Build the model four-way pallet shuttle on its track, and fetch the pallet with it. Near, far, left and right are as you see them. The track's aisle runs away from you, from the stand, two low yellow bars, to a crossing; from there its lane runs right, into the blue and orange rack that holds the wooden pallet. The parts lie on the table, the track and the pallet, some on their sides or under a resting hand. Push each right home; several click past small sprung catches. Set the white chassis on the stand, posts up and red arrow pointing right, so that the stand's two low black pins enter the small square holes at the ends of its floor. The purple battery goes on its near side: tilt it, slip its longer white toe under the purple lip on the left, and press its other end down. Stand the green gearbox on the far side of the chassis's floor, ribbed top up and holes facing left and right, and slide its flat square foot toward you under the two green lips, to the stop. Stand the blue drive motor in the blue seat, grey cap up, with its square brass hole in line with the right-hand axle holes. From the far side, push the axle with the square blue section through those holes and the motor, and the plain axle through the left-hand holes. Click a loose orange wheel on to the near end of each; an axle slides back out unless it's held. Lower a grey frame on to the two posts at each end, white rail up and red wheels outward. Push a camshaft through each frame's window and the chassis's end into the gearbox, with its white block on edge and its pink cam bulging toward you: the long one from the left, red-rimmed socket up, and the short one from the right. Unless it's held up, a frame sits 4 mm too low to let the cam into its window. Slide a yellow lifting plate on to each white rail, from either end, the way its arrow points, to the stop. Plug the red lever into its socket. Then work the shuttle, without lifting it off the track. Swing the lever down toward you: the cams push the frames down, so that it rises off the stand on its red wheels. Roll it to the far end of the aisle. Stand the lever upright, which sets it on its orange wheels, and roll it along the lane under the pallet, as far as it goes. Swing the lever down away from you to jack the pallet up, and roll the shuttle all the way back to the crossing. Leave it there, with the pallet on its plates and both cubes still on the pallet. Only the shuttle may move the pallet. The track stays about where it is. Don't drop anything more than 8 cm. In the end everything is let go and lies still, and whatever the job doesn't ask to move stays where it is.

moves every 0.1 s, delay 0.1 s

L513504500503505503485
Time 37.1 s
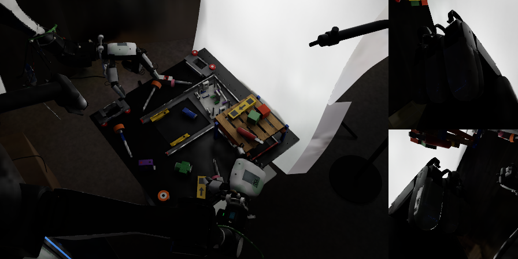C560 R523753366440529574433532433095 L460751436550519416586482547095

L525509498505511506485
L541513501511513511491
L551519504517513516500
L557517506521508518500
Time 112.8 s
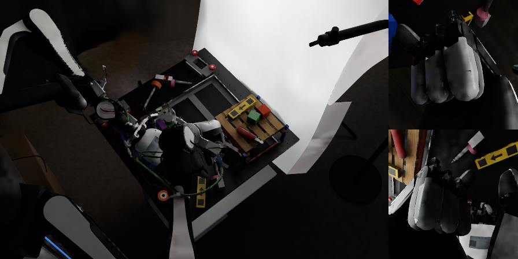C560 R511744361487594468464466413032 L472781384480592466587500450026

R495505501501494496530 L499473498
R490509503502488491530 L498472503499499500500
R480514504502480488524 L494474514501494503500
R476516504502475486515 L491477523503490504500
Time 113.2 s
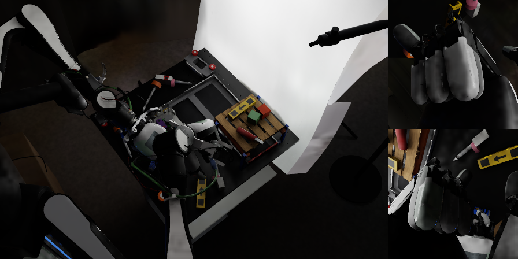C560 R508746363501595470474471408052 L472771386481593469586500449026

R472518505502472488510 L485478534505486507500
R471519505502471489507 L481477543507485508500
R470519505502470491505 L478478547508484508500
R470519505501469493505 L478478548509484507500
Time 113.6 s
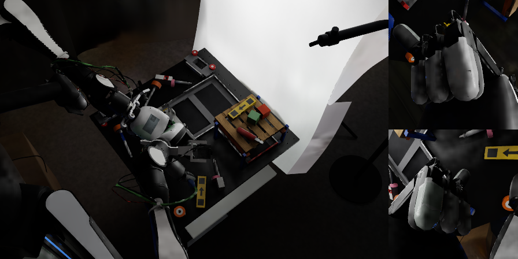C560 R497753366526594479507476403057 L467762400478595476593512464026

R471520506501469495505 L479478549510485507500
R472521507501469496505 L479477549510485507500
R471521507501468497505 L480477550511484506500
R471520507501468498500 L480477552511484506500
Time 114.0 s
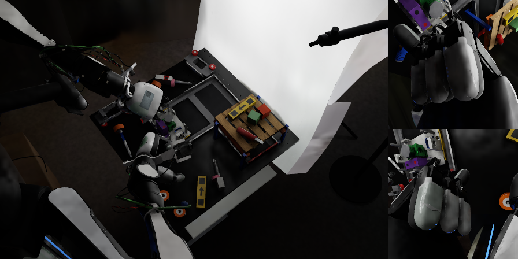C560 R486760369538592494545477414058 L459754419473595486596524485026

R471520506501468500500 L480477551511485506500
R472521506501469501500 L480478548510485506500
R472521505502470501500 L483482540508487505500
R472520506502469501500 L486485532507489504500
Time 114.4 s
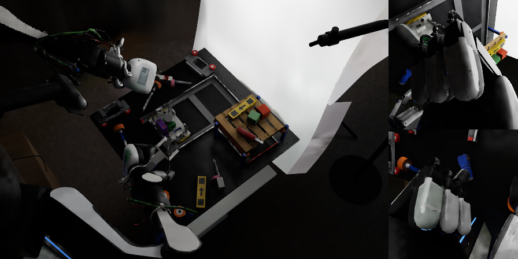C560 R476767372538592514576477439058 L452745437468595495594533506026

R475518503501474502500 L492492517503494503500
R481514503501477500500 L497497507
R488509501500488501500
R495504501500495500500
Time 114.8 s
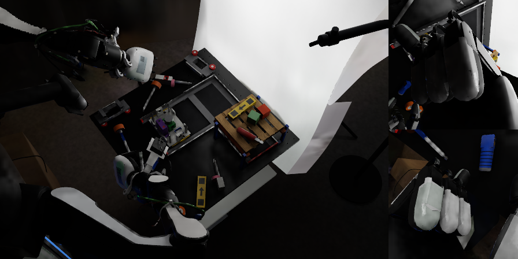C560 R469772373531592524590479463058 L450744441465594496593535512026

R498502499
hold
hold
hold
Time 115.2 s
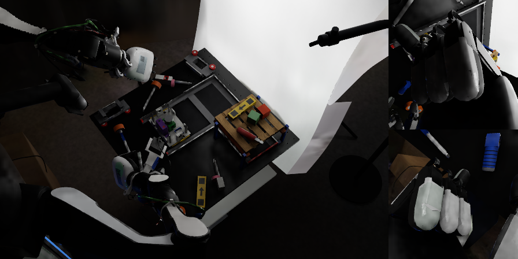C560 R468773373531592524591479463058 L450743441466594496593535512026

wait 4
R499498504504501505476
R499497507507501510476
R501503508507504514483
R503506510509504514494
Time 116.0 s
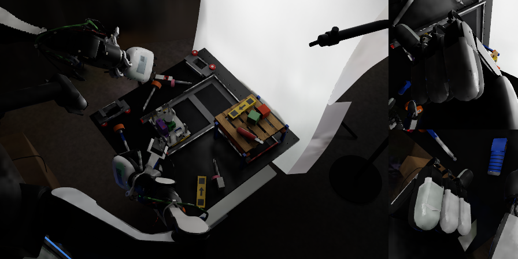C560 R468771376523591534592491463040 L450743441466594496593535512026

R502513506504504510500
R499517501500502506500
R497515501
R497512500
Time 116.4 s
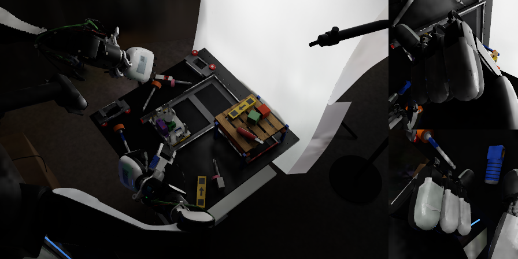C560 R469776377516591537592500460039 L450743441466594496593535512026

R498507501
R498506500
R499506500
R499508500
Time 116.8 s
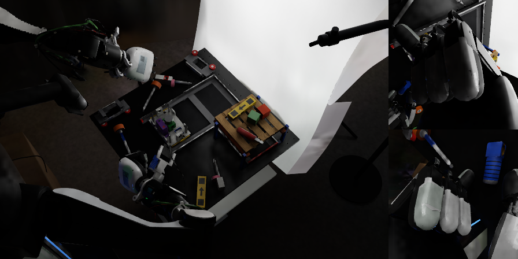C560 R469779378516591538592500460039 L450743441466594496593535512026

R500506500
R499505500500501500463
R500504500500501500463
R499503500500500501479
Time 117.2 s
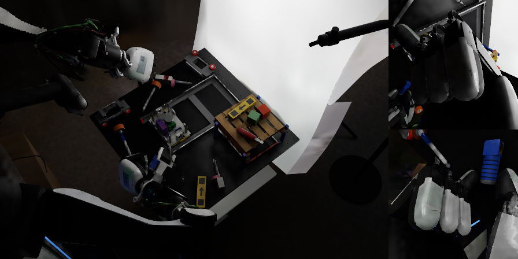C560 R469780378516591538592501460016 L450743441466594496593535512026

R500502500500500501489
R500502499499500500489
R500502499499501500489
hold
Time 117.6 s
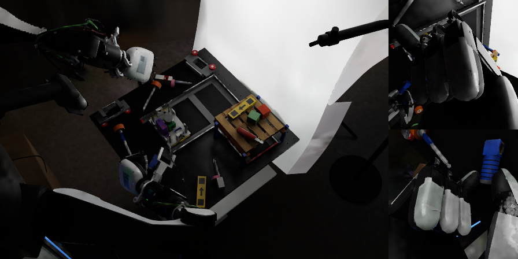C560 R468780378515591539592502461016 L450743441466594496593535512026

hold
hold
hold
R500490500 L505501495496495499540
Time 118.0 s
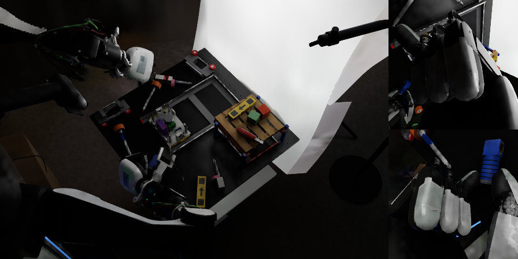C560 R468780378515591539592502460016 L450743441466594496593535512026

R499479500 L510501489491489499540
R501467502500504504490 L517501484486483499540
R504458506502507508490 L522501481483480498540
R506459509502514516490 L524501480482479499533
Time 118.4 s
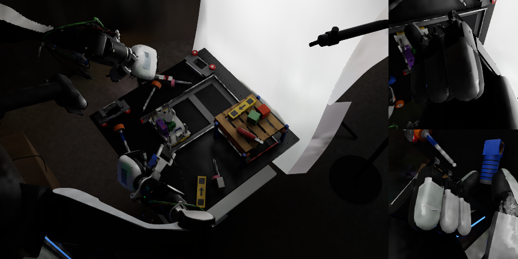C560 R468773377511594533589506454016 L455744436472591470589536527067

R508463509502519521490 L523501480481478499523
R508466509500523524490 L522502479481477499514
R508466510500523525490 L521503480482477500509
R508467511500523525490 L520503481482478500506
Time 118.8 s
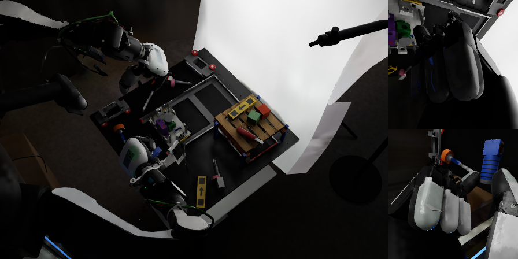C560 R470762380490595529566529431016 L463745427490579439578544544085

R510469512500523525490 L521503480481477500505
R513477516500524524490 L521502480481477499505
R516483519501524524490 L521502481481478499500
R517490522500524525490 L517503484485482499500
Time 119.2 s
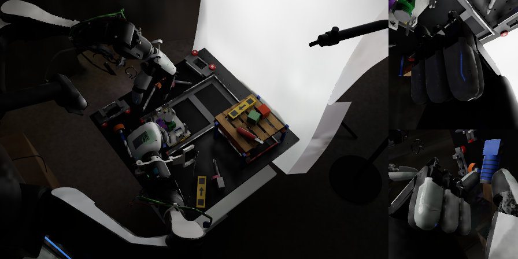C560 R474755384468589533527542413016 L472745419515558420562557553086

R517494524499523525490 L513503488488486499500
R517495526499523525490 L506502493494493500500
R517495526500524525490 L502501498
R516494526500524525490
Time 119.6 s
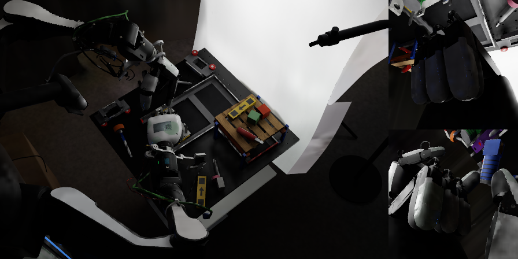C560 R480755392451576543483540410016 L475746416525550417556563554086

R516494526500524525490
R517494527500524525490
R517494527500524526490
R517494526500524526490
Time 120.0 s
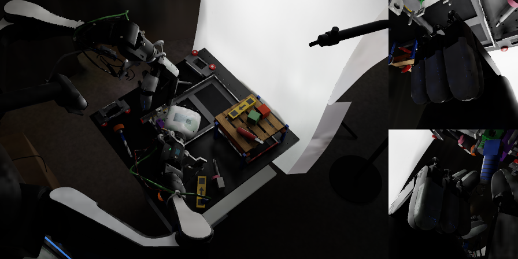C560 R486755401443558558444524421016 L475746416525550417556563554086

R517495526500524525490
R514500522500520520490
R511504518500516516490
R507513510500509509490
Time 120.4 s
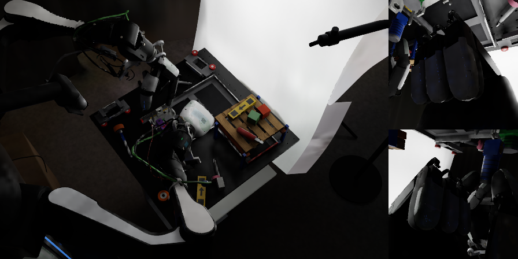C560 R491756408445543572421502439016 L475746415525550417556563554086

R505519505500504502490
R504520502
R503516501
R503507502
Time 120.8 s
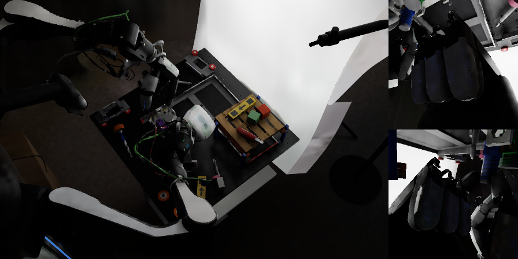C560 R491763409445541573419498441016 L475746415525550417556563554086

R505501502
R506497502
R506496501
R506496501
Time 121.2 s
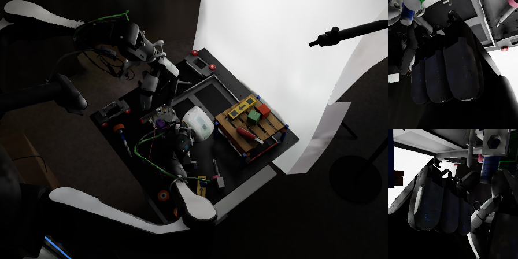C560 R490764409445541573420498441016 L475746415525550417556563554086

R506496501
R505498501
R503498501
R502499500
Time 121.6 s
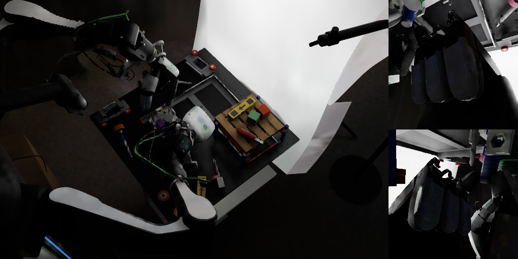C560 R491764409446542573419499441016 L475746415525550417556563554086

hold
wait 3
R501501499501500500490
R501503498502501501490
R502506496502501500490
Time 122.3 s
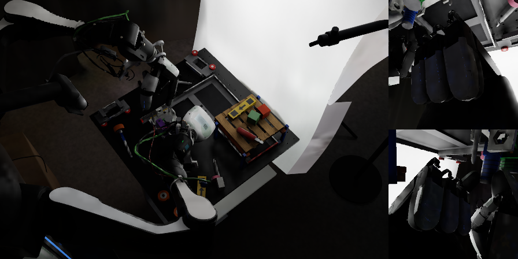C560 R492763409447540575419501442016 L475746415525550417556563554087

R502507495
R500507497
R500507499
R500508499
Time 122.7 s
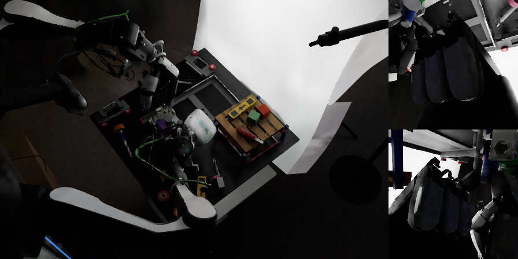C560 R493766408448540576418502443016 L475746415525550417556563554087

R498509500
R497507500
R497505500
R498504499
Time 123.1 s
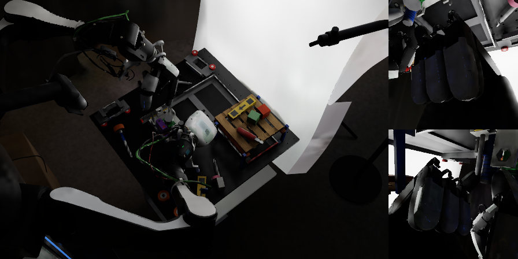C560 R493767408448539576418502443016 L475746415525550417556563554087

R498504499
R498504499
R498503499
R498503499
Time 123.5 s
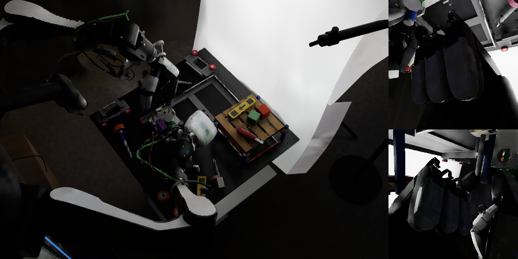C560 R493767408448539576418503443016 L475746415525550417556563554087

R500500500
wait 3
R498495499501500500490
R496490499
R497491499
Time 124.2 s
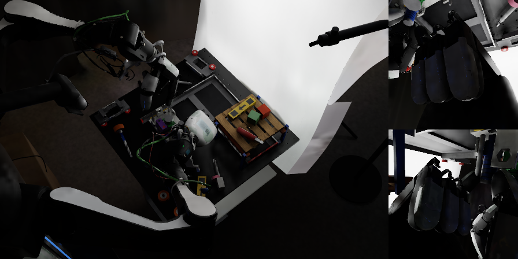C560 R493767408448540576418502442016 L475746415525550417556563554087

R499493501
R502493502
R503493502
R503493502
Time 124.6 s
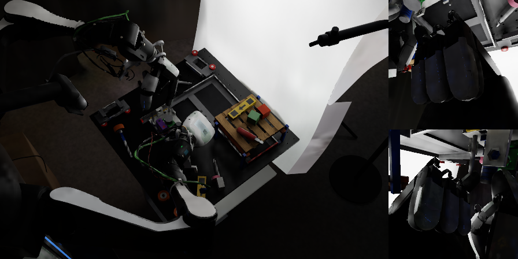C560 R491767407447540575419501442016 L475746415525550417556563554087

R503494503
R502495502
R501497501
hold
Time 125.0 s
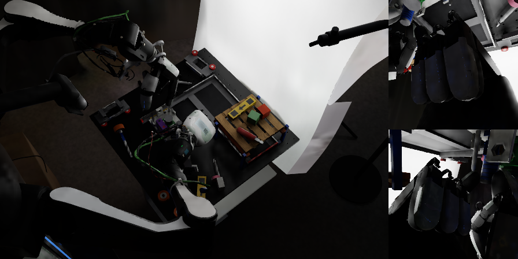C560 R492765408448539576418502443016 L475746415525550417556563554087

hold
hold
R498502501498501497490
R497505501496501493490
R495503502498501496490
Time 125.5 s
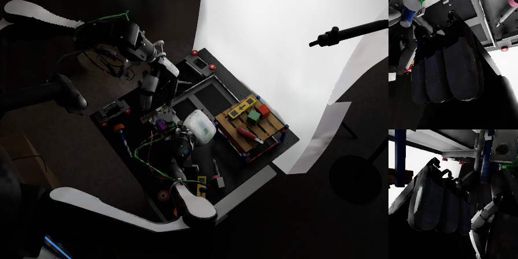C560 R493766407451544575418505444016 L475746415525550417556563554087

R494504502
R498507500
R501509499
R501509498
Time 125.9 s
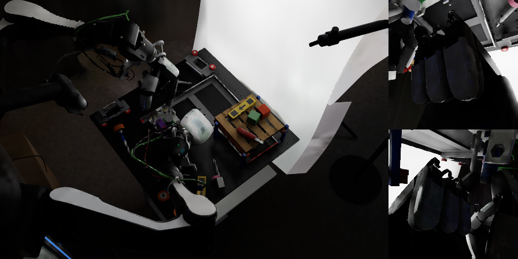C560 R492767408451544575418505443016 L475746415525550417556563554087

R501505499
R501504499
R501503499
R501503499
R501503499
R501503499
R500502499
